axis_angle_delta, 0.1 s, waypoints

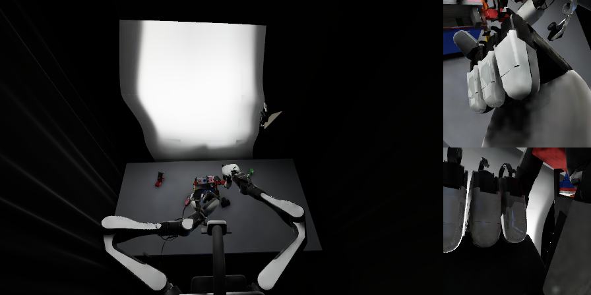R 545 -70 100, -8 53 -84, -99 -13 1, 22, tips 31 98 74, 33 50 79, 25 75 10, 40 75 -2, 55 74 -17. L 426 73 192, 58 44 -69, 35 -89 -28, 47, tips 33 -110 72, 34 -36 75, 16 -73 11, 30 -72 -4, 44 -72 -18. Camera -43 -9 1192, 62 -3 -79, -2 -100 3

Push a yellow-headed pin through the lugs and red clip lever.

right position: 0.0 0.0 0.0; rotation: 0.69 0.27 -0.67 0.4; gripper: 0.0; thumb: 0.0 0.0 0.0; index: 0.0 0.0 0.0
left position: 2.0 -2.7 -1.5; rotation: -0.34 -0.78 -0.53 2.0; gripper: 4.4; thumb: 0.0 -0.1 0.0; index: 0.0 0.0 0.0; ring: 0.0 0.0 0.0
